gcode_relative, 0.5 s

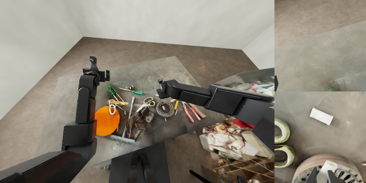R 476 -165 66, 0 0 -100, 23 -97 0, 11. L 594 276 218, 86 10 -50, 2 -99 -16, 99. Base. Camera 219 25 604, 50 0 -87, 0 -100 0

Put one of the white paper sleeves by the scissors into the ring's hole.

T1 G91 G1 X-46.9 Y-29.6 Z1.1 A0.0 B0.1 C0.3 S0.0
T2 G91 G1 X0.0 Y0.0 Z0.0 A0.0 B0.0 C0.0 S99.3
